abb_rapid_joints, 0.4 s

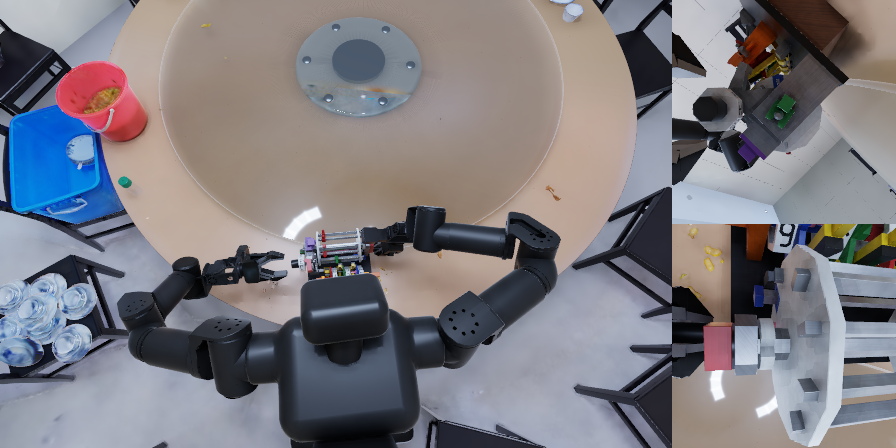R joints -73 -62 101 -128 -36 48 28, 312 -154 87, 0 34 -94, 100 0 0, 17. L joints -34 66 -75 -77 169 78 -5, 264 171 180, 1 -100 0, 71 1 71, 55. Camera 10 4 1258, 33 -1 -94, -9 -100 -2
T_ROB_R: MoveAbsJ [-72.7,-61.8,101.1,-127.6,-35.7,48.0,27.6], vmax, fine, tool0;
T_ROB_R: g_MoveTo 17.0;
T_ROB_L: MoveAbsJ [-33.7,65.8,-75.3,-77.0,168.8,78.0,-4.6], vmax, fine, tool0;
T_ROB_L: g_MoveTo 55.3;

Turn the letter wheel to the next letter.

T_ROB_R: MoveAbsJ [-72.7,-64.2,100.8,-132.6,-36.9,50.0,25.7], vmax, fine, tool0;
T_ROB_R: g_MoveTo 0.0;
T_ROB_L: g_MoveTo 56.6;
